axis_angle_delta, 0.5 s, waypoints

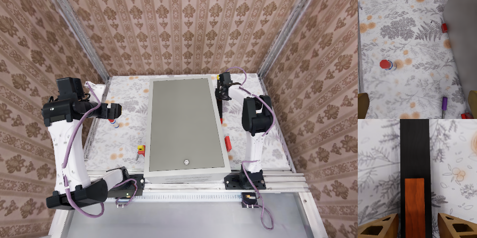R 528 -250 35, 48 -6 -87, -13 -99 0, 36. L 258 330 306, 58 -8 -81, -13 -99 0, 92. Camera -108 3 845, 50 3 -87, 0 -100 -3

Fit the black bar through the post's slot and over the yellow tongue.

right position: 1.1 0.0 -0.6; rotation: 0.09 -0.98 0.17 1.1; gripper: 3.6
left position: 0.0 0.0 0.0; gripper: 9.3
